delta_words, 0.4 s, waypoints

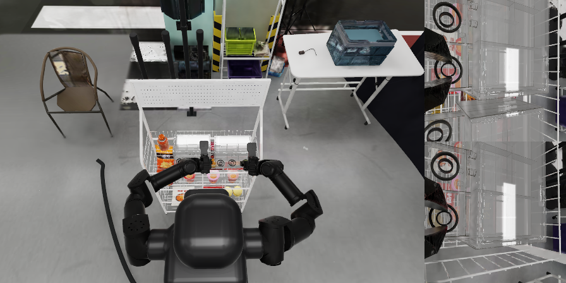R 231 1346 688, -2 84 54, 100 1 3, 22. L -24 1347 697, -2 85 53, 100 0 3, 22. Camera 1402, 1 85 53, 100 -2 0

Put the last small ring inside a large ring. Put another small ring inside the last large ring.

R left 2 up 40 near 13 tipaway 0 open 14 L left 2 up 39 near 13 tipaway 1 open 14
